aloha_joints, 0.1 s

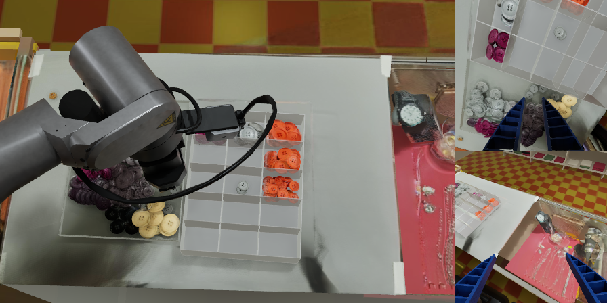R joints 57 -57 -93 -123 50 -76 61, 239 -410 223, 73 32 -61, 39 -92 -1, 102. L joints -113 54 -89 -86 -67 -80 -69, 418 85 75, 3 -9 -100, -97 -24 -1, 24. Camera 126 19 888, 35 -2 -93, -6 -100 0
[-1.979, 0.942, -1.557, -1.496, -1.163, -1.390, -1.196, 0.24, 0.988, -0.999, -1.630, -2.143, 0.873, -1.327, 1.073, 1.00]

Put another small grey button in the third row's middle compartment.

[-1.942, 0.974, -1.601, -1.488, -1.160, -1.357, -0.998, 0.23, 0.988, -0.999, -1.630, -2.143, 0.873, -1.327, 1.073, 1.00]
